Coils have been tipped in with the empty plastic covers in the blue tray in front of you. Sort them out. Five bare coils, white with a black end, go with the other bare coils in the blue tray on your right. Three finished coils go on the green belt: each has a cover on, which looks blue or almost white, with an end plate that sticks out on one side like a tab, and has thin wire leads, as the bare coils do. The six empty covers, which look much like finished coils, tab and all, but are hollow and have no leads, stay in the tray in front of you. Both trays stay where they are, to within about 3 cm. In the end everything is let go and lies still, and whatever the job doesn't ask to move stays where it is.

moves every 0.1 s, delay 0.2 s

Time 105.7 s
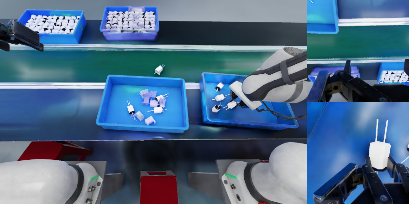C562 R613661331499600497449502586031e607501269 L414570327498590544400499498088e433522180

R504499499
R502500498
R500500497
R499500496
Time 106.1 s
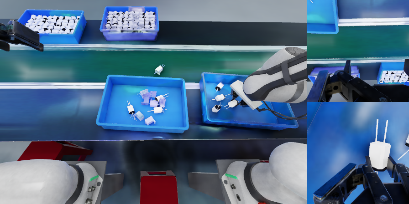C562 R615660332500600500450500587031e607501269 L414570327498590544400499498088e433522180

R499500496
R499500497
R500499498
hold
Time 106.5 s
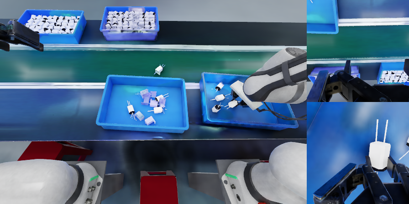C562 R615660331500600500450500587031e607501269 L414570327498590544400499498088e433522180

hold
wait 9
R500498500500500500515
R500499500500500500515
R499499499499500500515
